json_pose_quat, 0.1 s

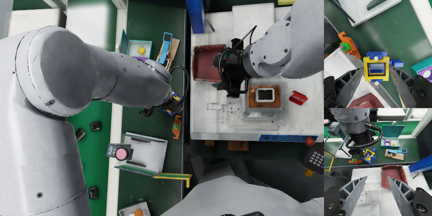R 308 -97 155, 24 52 -82, 91 -42 0, 48. L 315 60 26, -1 0 -100, 82 58 -1, 57. Camera 136 -40 829, 20 15 -97, -31 -93 -21
{"right": {"position": [0.308, -0.097, 0.155], "rotation": [0.161, -0.804, -0.512, -0.254], "gripper": 0.048}, "left": {"position": [0.315, 0.060, 0.026], "rotation": [0.004, -0.461, -0.887, 0.001], "gripper": 0.057}}

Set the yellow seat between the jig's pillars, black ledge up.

{"right": {"rotation": [0.161, -0.804, -0.512, -0.255], "gripper": 0.049}, "left": {"position": [0.316, 0.060, 0.008], "rotation": [0.003, -0.459, -0.888, 0.001], "gripper": 0.016}}
